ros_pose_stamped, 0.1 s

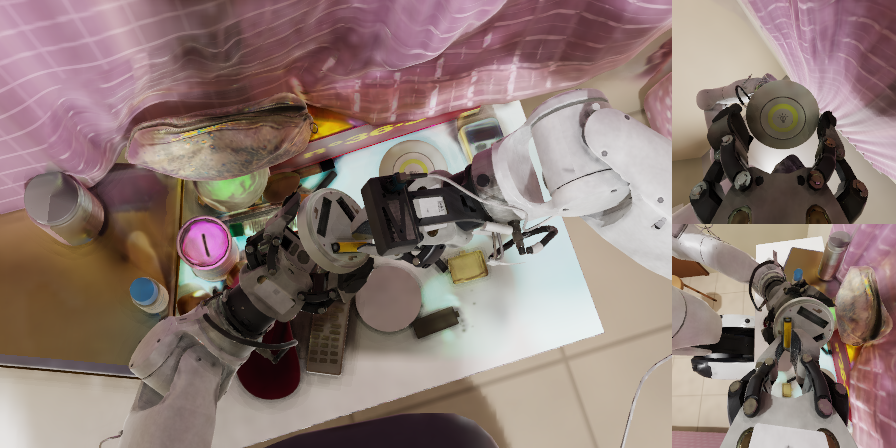R 368 -77 288, -6 83 -56, 100 3 -6, 9. L 390 -49 264, 39 -80 45, 71 58 41, 93. Camera 186 -8 1288, 20 -4 -98, -21 -98 0
right_pose: {position: {x: 0.3683, y: -0.0767, z: 0.2877}, orientation: {x: -0.623, y: -0.625, z: -0.309, w: 0.355}}
right_gripper: {position: 0.0093}
left_pose: {position: {x: 0.3903, y: -0.0493, z: 0.2637}, orientation: {x: 0.375, y: 0.368, z: -0.266, w: 0.808}}
left_gripper: {position: 0.0932}

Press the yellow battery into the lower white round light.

right_pose: {position: {x: 0.3683, y: -0.0733, z: 0.2918}, orientation: {x: -0.630, y: -0.638, z: -0.289, w: 0.335}}
right_gripper: {position: 0.0031}
left_pose: {position: {x: 0.3903, y: -0.0494, z: 0.2637}, orientation: {x: 0.376, y: 0.367, z: -0.266, w: 0.808}}
left_gripper: {position: 0.0532}
